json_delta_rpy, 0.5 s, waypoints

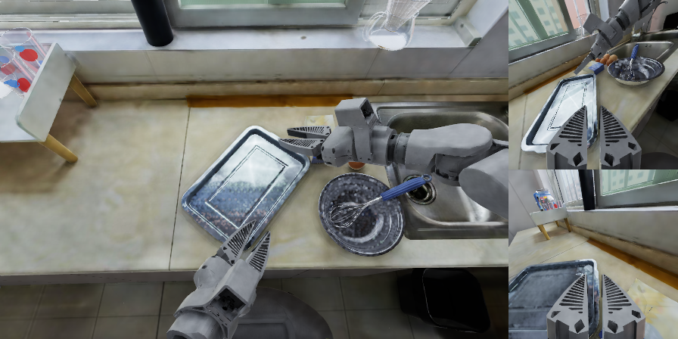R 671 -90 53, 47 71 -52, 78 -61 -13, 34. L 435 -7 52, 74 -41 -54, -60 -76 -25, 29. Base. Camera 322 4 560, 46 -1 -89, -2 -100 0

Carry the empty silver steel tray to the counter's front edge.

{"right": {"position": {"x": 11.0, "y": 13.8, "z": -32.1}, "rotation": {"roll": -4.1, "pitch": 0.3, "yaw": 0.1}, "grip": 0.20}, "left": {"position": {"x": 15.1, "y": -8.1, "z": -32.6}, "rotation": {"roll": 0.4, "pitch": 0.1, "yaw": -0.3}, "grip": 0.20}}
